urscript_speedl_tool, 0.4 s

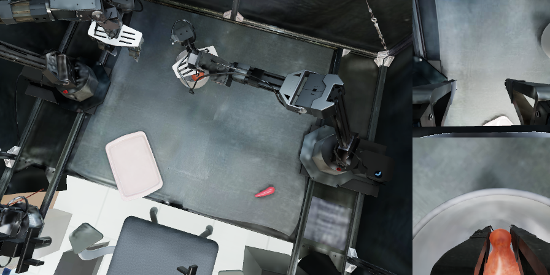R -51 898 440, -22 89 40, 88 1 48, 12. L -256 791 418, 5 100 0, 96 -4 -26, 66. Camera 960, 0 98 19, 100 0 0

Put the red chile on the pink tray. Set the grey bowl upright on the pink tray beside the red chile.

speedl(in_tool([0.036, -0.002, -0.058, 0.02, 0.03, 0.01]), a=5) # right
rq_move(162) # right
speedl(in_tool([0.000, 0.000, 0.000, 0.00, 0.00, 0.00]), a=5) # left
rq_move(0) # left
